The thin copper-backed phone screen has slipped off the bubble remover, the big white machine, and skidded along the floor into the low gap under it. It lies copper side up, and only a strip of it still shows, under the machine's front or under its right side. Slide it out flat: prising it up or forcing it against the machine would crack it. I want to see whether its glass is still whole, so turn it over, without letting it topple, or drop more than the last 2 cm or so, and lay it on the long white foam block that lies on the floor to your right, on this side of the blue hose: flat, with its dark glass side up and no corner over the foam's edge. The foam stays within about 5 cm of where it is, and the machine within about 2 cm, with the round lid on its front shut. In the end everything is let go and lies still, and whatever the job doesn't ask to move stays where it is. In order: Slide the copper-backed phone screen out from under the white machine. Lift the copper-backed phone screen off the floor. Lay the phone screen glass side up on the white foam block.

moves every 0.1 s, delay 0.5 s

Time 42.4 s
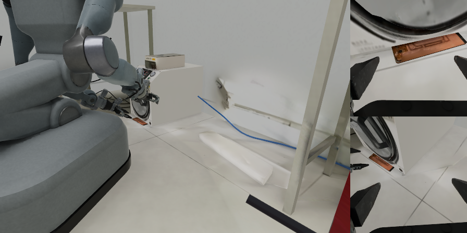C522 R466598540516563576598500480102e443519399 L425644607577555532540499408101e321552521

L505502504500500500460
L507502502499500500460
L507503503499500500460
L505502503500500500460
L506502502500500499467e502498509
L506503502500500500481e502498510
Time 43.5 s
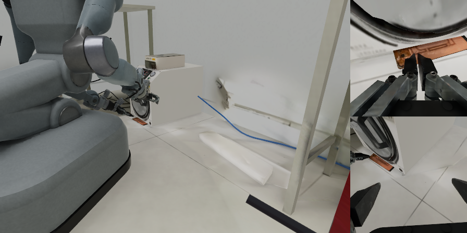C522 R466598540516563576598500480102e443519399 L428646609578554532539498408002e324552526

L506503503
L506503502e504498510
L506503502e504497511
L504505502
L503504503
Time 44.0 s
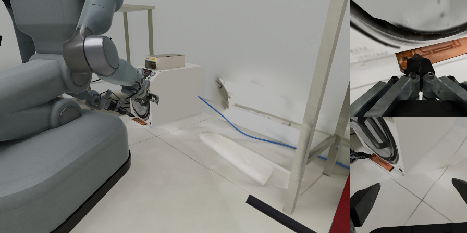C522 R466598540516563576598500480102e443519399 L430647612577555532539499408000e327552529

L505504501
L505505502
L504505502
L502505499
L501505497
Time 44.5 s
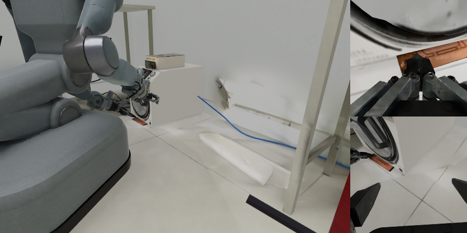C522 R466598540516563576598500480102e443519399 L431649613577555532539499408000e329551532

L500506497e500498507
L501505497e500497508
L499506498
L497507498
L500500500500500500500
